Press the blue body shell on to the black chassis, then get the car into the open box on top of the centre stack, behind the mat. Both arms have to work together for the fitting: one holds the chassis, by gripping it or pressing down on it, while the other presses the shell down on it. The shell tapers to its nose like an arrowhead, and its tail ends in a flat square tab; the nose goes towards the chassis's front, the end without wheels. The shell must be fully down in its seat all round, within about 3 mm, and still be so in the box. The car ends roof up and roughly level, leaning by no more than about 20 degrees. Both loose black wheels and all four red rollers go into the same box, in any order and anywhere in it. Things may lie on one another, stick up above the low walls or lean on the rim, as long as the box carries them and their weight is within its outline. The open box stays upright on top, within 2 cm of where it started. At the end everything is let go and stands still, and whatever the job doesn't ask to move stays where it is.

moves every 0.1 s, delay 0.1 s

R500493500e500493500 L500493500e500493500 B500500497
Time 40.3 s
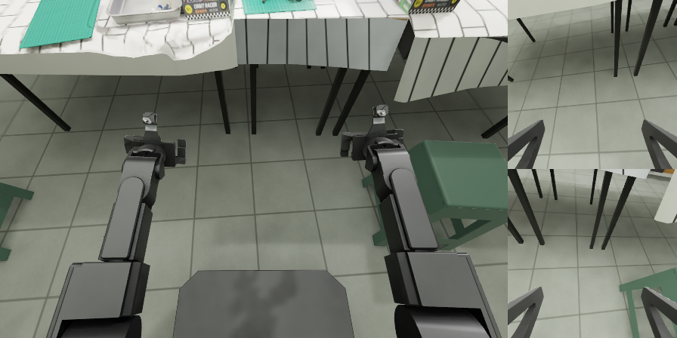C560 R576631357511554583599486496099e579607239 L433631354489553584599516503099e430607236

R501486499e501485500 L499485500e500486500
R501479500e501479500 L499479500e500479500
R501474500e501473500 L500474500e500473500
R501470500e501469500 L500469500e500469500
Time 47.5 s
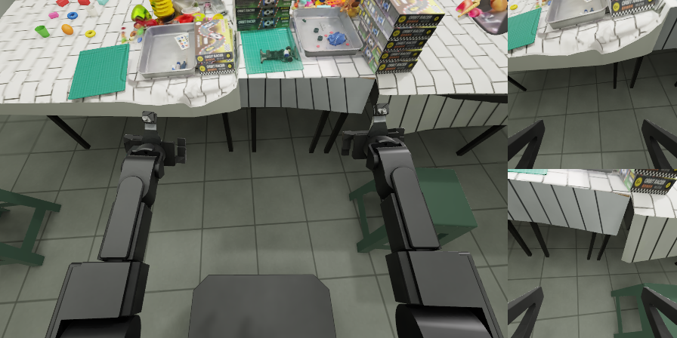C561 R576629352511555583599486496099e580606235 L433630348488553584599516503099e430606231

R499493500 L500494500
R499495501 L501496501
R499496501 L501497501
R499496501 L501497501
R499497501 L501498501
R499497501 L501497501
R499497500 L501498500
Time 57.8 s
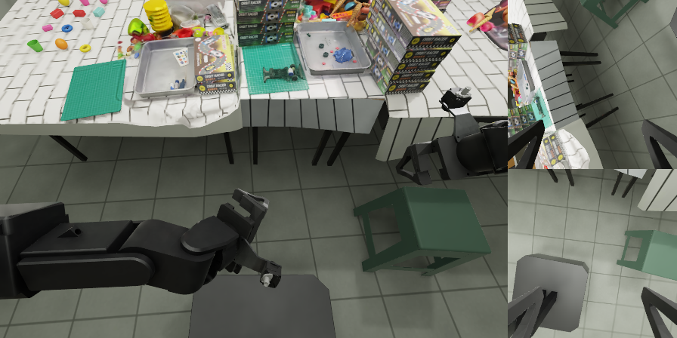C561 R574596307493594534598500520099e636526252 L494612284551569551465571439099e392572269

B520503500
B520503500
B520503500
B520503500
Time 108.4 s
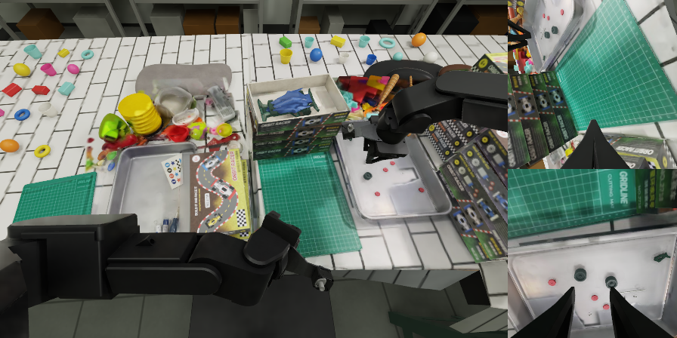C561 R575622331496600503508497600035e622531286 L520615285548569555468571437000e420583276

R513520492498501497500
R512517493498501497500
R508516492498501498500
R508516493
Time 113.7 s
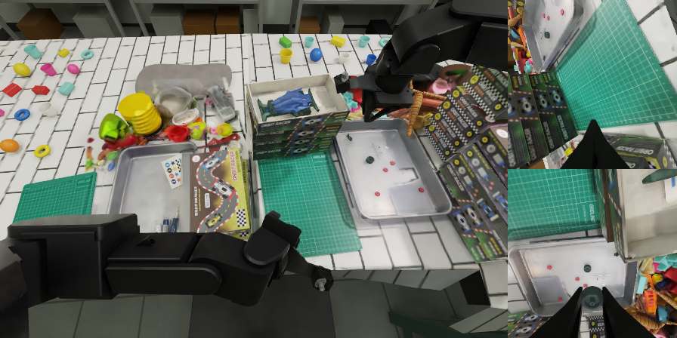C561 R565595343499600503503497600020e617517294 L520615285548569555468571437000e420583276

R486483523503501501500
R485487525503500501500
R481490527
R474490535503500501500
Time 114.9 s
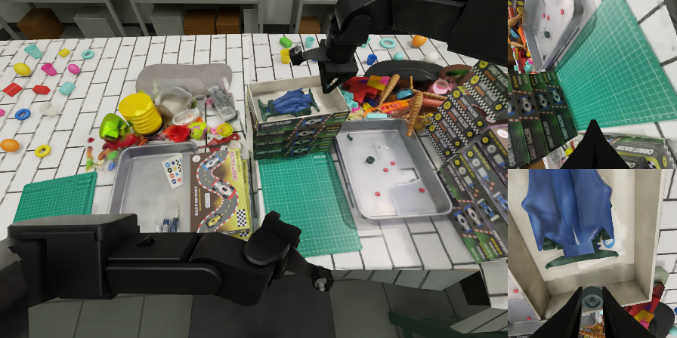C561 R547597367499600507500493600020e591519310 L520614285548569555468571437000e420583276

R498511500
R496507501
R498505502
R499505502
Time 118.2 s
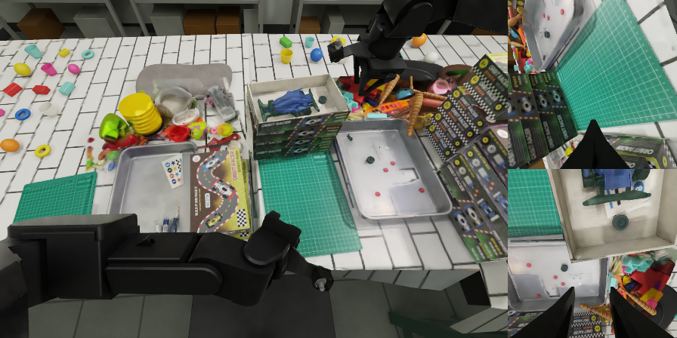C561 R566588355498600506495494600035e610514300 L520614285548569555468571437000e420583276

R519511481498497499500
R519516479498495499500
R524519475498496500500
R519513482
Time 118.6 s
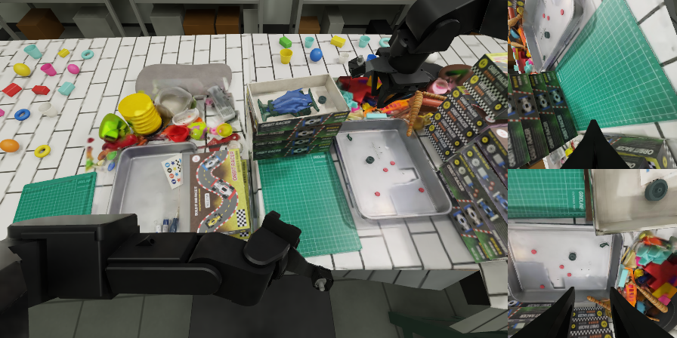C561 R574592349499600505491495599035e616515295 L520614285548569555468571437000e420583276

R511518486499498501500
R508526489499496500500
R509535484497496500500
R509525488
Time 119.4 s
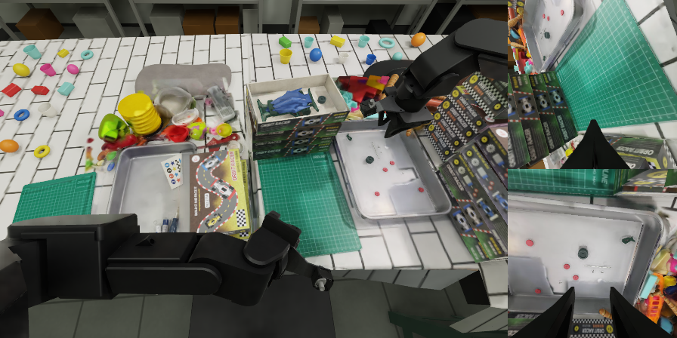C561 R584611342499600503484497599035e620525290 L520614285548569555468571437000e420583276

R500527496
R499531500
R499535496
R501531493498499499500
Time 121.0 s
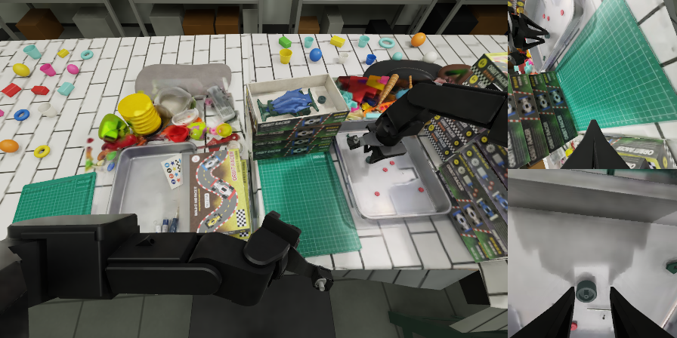C561 R585638341498600502484498599035e613539293 L520614285548569555468571437000e420583276

R500504497
R500504496
R500504497
R500504496
R499503497
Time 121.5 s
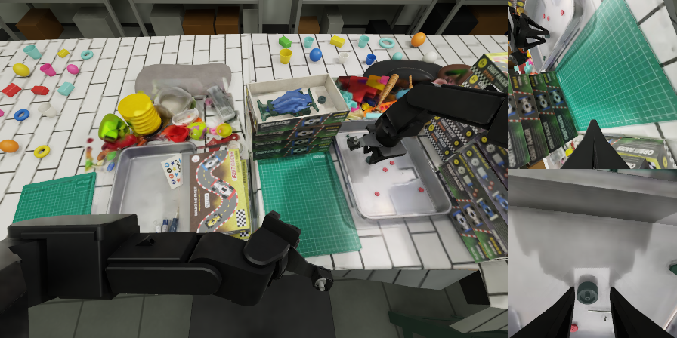C561 R586639341499600501483498599035e612539294 L520614285548569555468571437000e420583276

R499502498
hold
hold
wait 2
R500500500500500500478
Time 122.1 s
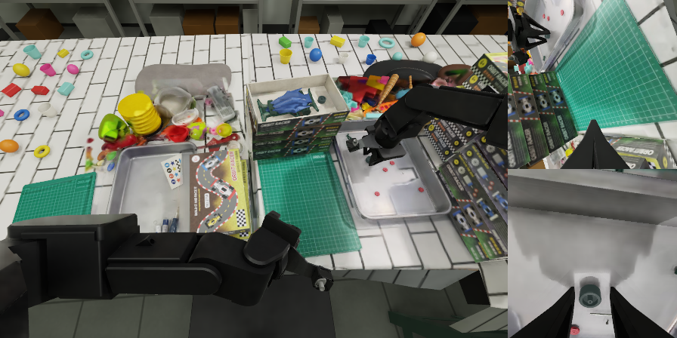C561 R586639340499600501483499599035e612539294 L520614285548569555468571437000e420583276

R499500500500500500478
R499500500500500500490
R499500500500500501494
R500500500500500501494
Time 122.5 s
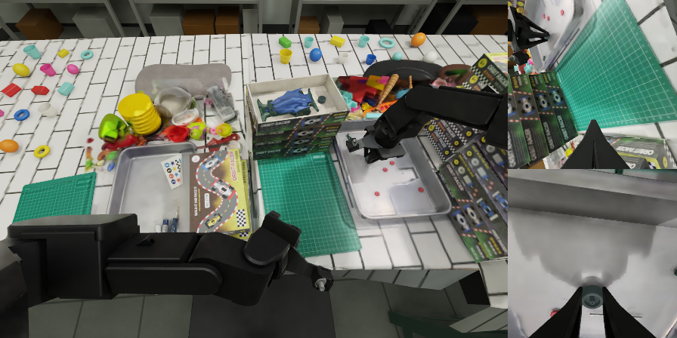C561 R585639340499600501483499599020e612539294 L520614285548569555468571437000e420583276

R501500500500500500494
R501500500500500500504
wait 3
R501485500
R501471500
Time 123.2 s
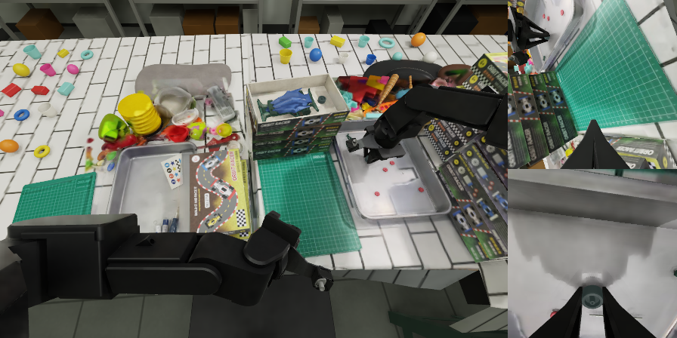C561 R585639340499600501483499599020e612539293 L520614285548569555468571437000e420583276

R497458502
R498450509503500502500
R493449511504500502500
R489452510503500502500
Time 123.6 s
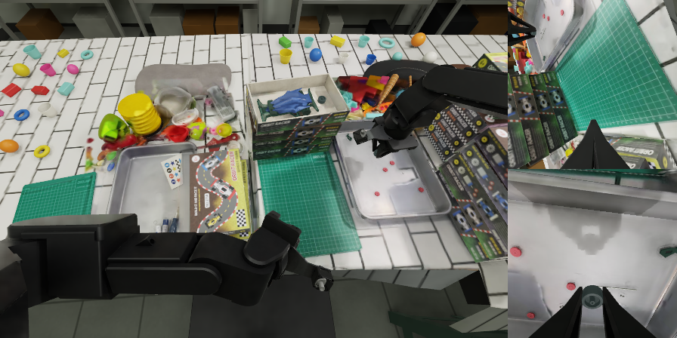C561 R586625339501600499484501599020e617531292 L520614285548569555468571437000e420583276

R483448514504501503500
R480442520506502503500
R478440523507503503500
R476442523506503503500
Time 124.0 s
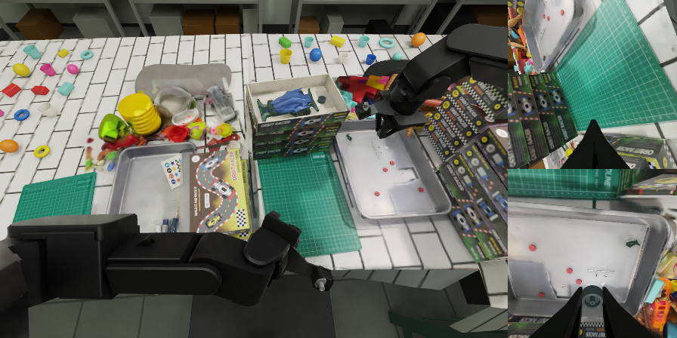C561 R580608343499600502488498599020e618524292 L520614285548569555468571437000e420583276

R470451526505502502500
R463459530506502502500
R460476529504501502500
R469488527503502501500
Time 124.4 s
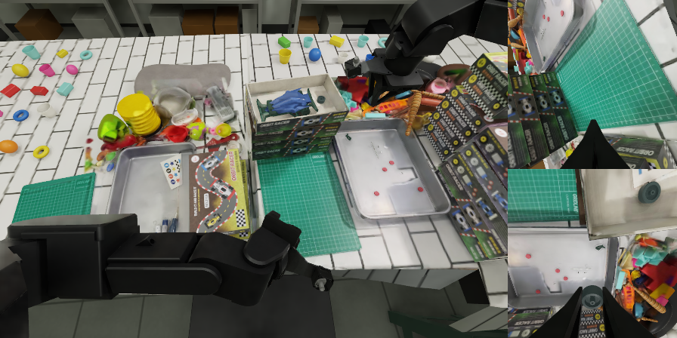C561 R569591353497600509492491599020e614516296 L520614285548569555468571437000e420583276

R474493526503504500500
R484493517502503500500
R482492518502502501500
R478493523503503501500
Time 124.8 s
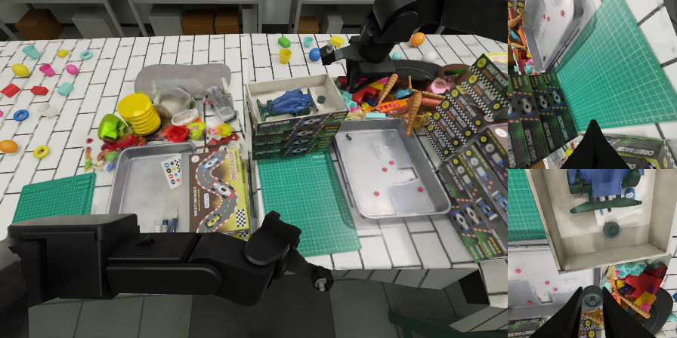C561 R559590361497599511495489599020e605516303 L520614285548569555468571437000e420583276

R470494528503503501500
R479493519
R485502518502502501500
R487511519502503501500
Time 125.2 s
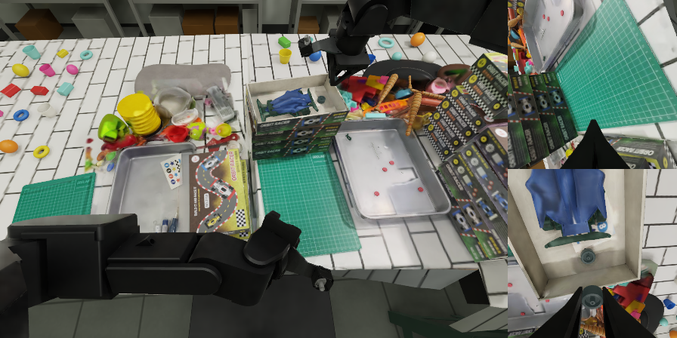C561 R549591368497599513497487599020e595517309 L520614285548569555468571437000e420583276

R483515518502503501500
R486513509
R497514503
R503513504
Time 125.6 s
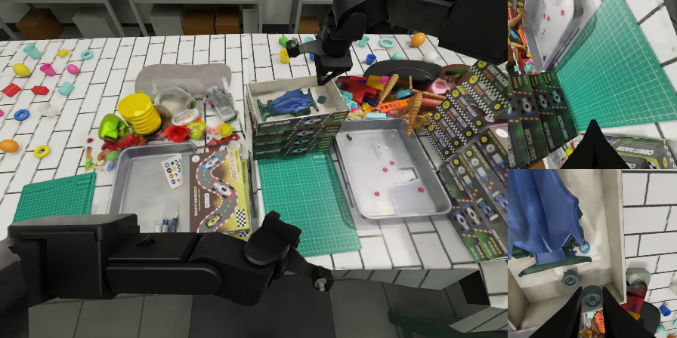C561 R544596373496599516499484599020e588520311 L520614285548569555468571437000e420583276

R502514501
R499513500
R499510500
R499507501
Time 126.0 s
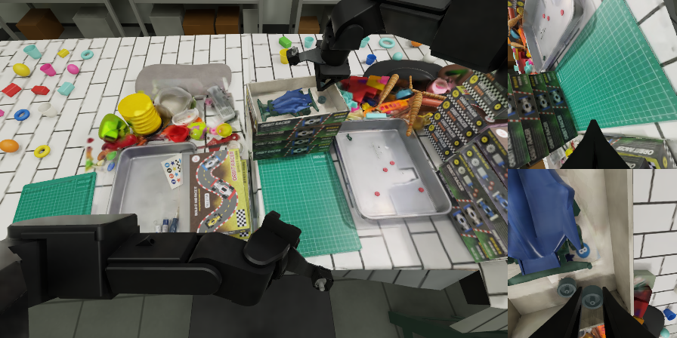C561 R545601374496599516500484599020e587522312 L520614285548569555468571437000e420583276

R499507501
R499507501
R500507501
R500506501
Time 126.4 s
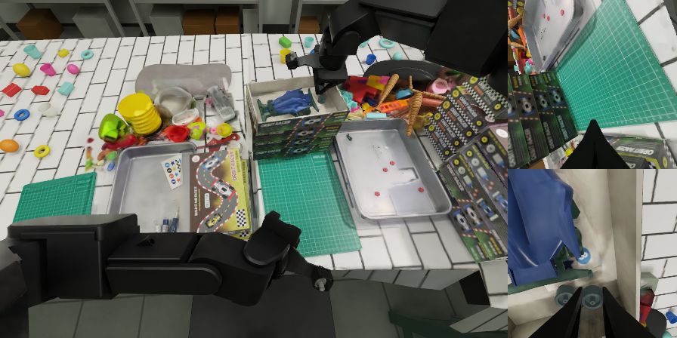C561 R545604374496599516500484599020e586523312 L520614285548569555468571437000e420583276

R500503500
hold
hold
hold
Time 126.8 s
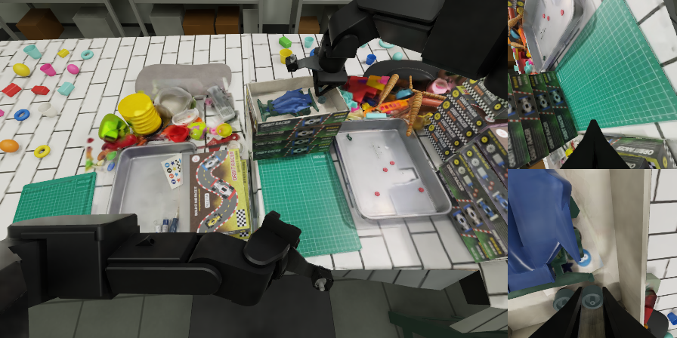C561 R545605374496599516500484599020e585524312 L520614285548569555468571437000e420583276

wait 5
R499498500500500500514
R499496500500500500511
R499489501500500500506
R499482501
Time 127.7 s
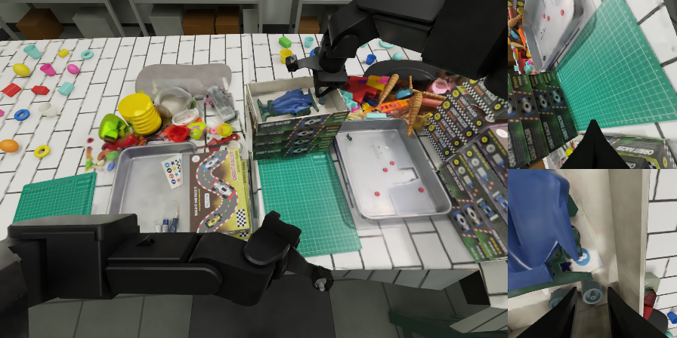C561 R545605374497599516501484599030e586524312 L520614285548569555468571437000e420583276

R502463498
R505445497
R519455492502501501500
R526475484501504502500
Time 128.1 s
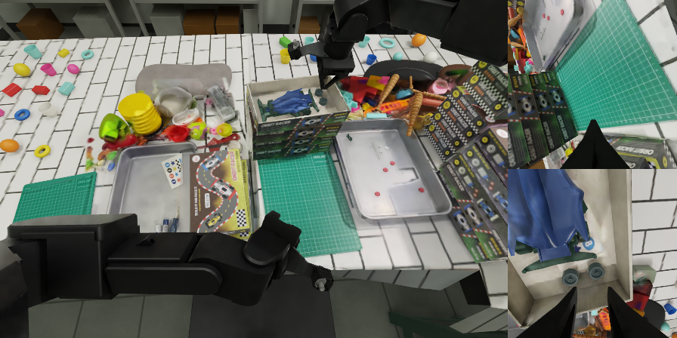C561 R547593372498599514501486599030e591519310 L520615285548569555468571437000e420583276

R528492474498504502500
R518498480498502501500
R516498481498502501500
R519498477498503501500
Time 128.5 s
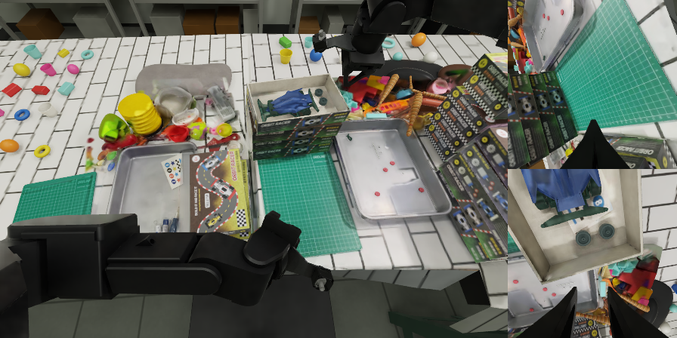C561 R557589365499599514507486599030e603516304 L520614285548569555468571437000e420583276

R529500473498504501500
R523500480498503501500
R519504480498502501500
R520507477498503501500
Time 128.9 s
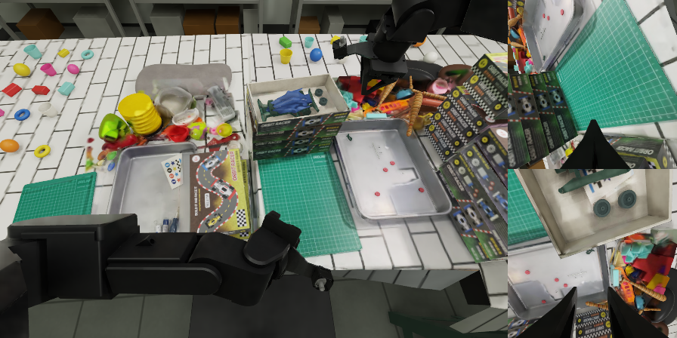C561 R566589358499599512513488599030e613516297 L520614285548569555468571437000e420583276

R527510472497504501500
R522507479498503501500
R517512482498503501500
R518518481498504500500
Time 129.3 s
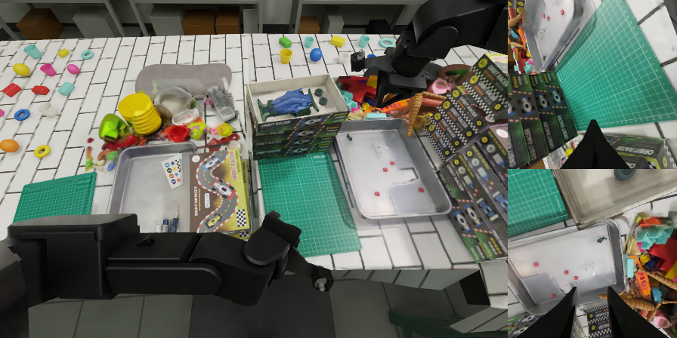C561 R574592350498600510519491598030e621517290 L520614285548569555468571437000e420583276

R525524476497505500500
R520517481497503500500
R518517484498503499500
R517521485499503500500
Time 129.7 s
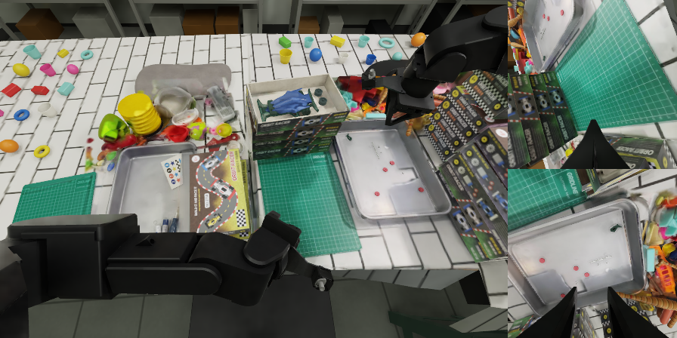C561 R581600344499600507524494597030e624520286 L520614285548569555468571437000e420583276

R521529478497504500500
R519521483497504499500
R517519485497504499500
R518522487498505500500
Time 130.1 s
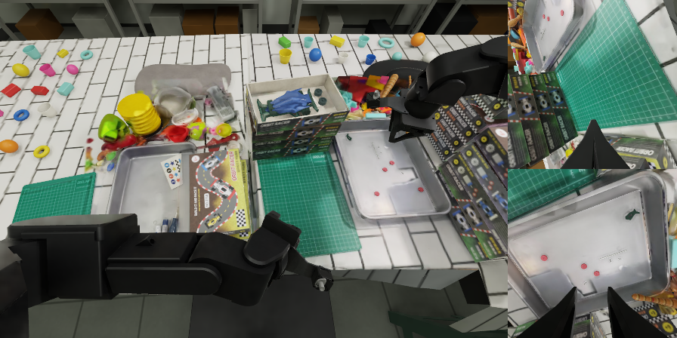C561 R586609338499600504528496596030e627524283 L520614285548569555468571437000e420583276

R525529482497506499500
R524523485497505498500
R519523492499504499500
R513529497
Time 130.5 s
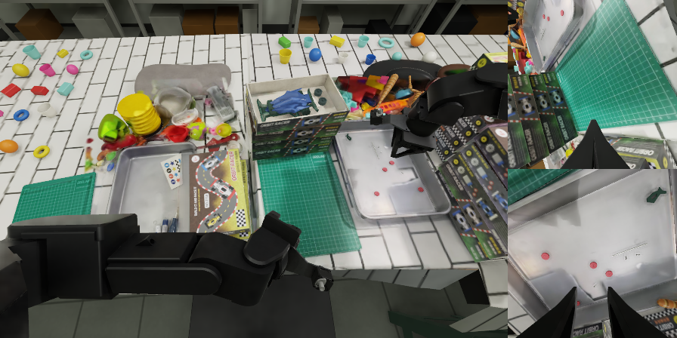C561 R591618333498600502532499595030e628527281 L520614285548569555468571437000e420583276

R513535494498502498500
R509528494498502498500
R504520500
R504517501
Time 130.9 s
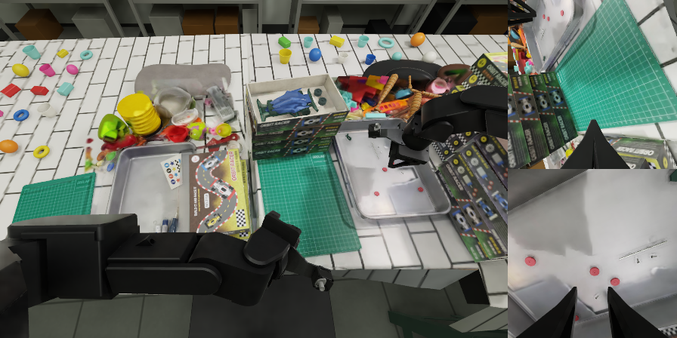C561 R594629332499600502534499594030e626532282 L520614285548569555468571437000e420583276

R504518500
R503515499
R504512500
R504509501
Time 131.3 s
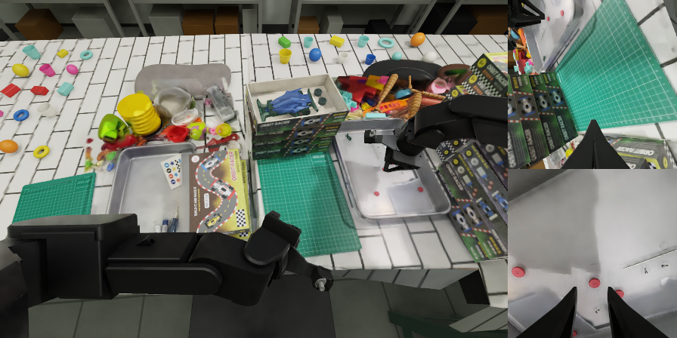C561 R594635332498600502534499594030e624535283 L520614285548569555468571437000e420583276

R504509500
R503509500
R503509500
R503509500
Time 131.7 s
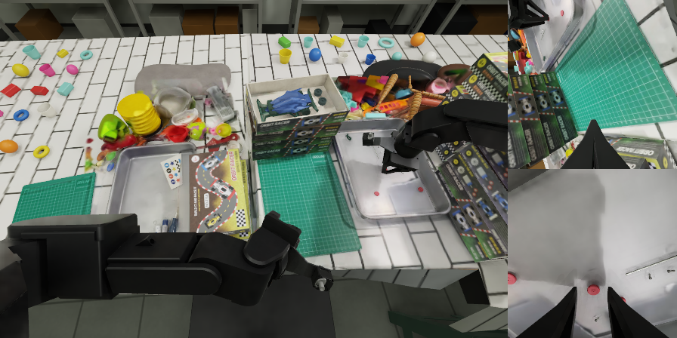C561 R594638332498600502535499594030e623537284 L520614285548569555468571437000e420583276

R503505500
R504503500
R503501500
R503501500
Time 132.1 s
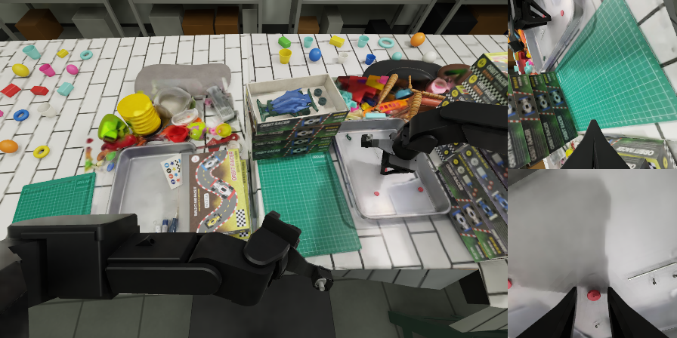C561 R594640332499600502535499594030e622537284 L520614285548569555468571437000e420583276

R503501500
R503501500
R502501500
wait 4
R500501500
R500502500
R501502500
R501502499
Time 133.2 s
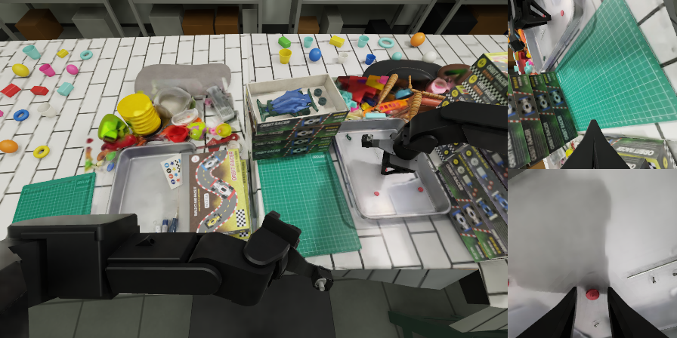C561 R595640332499600502535499594030e622538285 L520614285548569555468571437000e420583276

R501502500
R501502499
R501502500
R501502499
R501502500
R501502499
R501502499500500500477
R501502500500500500477
R502502500500500500490
